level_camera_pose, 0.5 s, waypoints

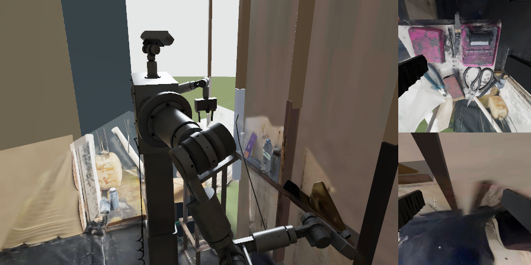R 625 858 941, 74 64 20, 27 0 -96, 96. L 50 660 2089, 0 100 0, -94 0 -34, 96. Base. Head 38 40. Camera 846, 0 34 94, 100 0 0
R656715485574564520527500404096 L513665772500600500406500466096 B500500500 E500500

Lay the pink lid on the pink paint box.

L513665772500600500406500465096 B514494484
